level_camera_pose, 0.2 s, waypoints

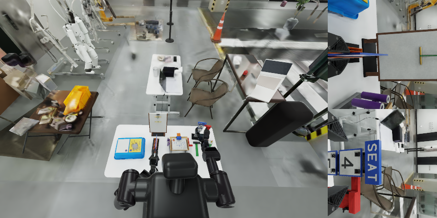R 397 1145 658, 11 35 93, 99 0 -12, 80. L -66 1321 493, 5 33 94, 100 4 -7, 11. Camera 1420, 1 79 62, 100 -2 0
R599786415511535593599500488080 L484830373505533594600504493011

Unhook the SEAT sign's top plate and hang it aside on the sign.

R599787417512534593599500488081 L483830371506534594600504492012
